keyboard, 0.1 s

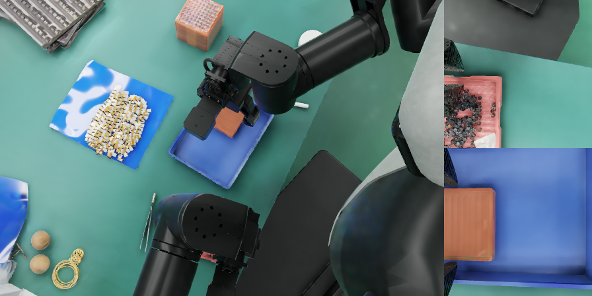R 13 946 332, -1 100 0, -85 -1 52, 85. L 25 940 42, 0 100 0, -96 0 27, 14. Camera 956, 0 97 25, 100 0 0

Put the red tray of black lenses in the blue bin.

R> a1 r1 s1 z7 L> d1 r1 x14
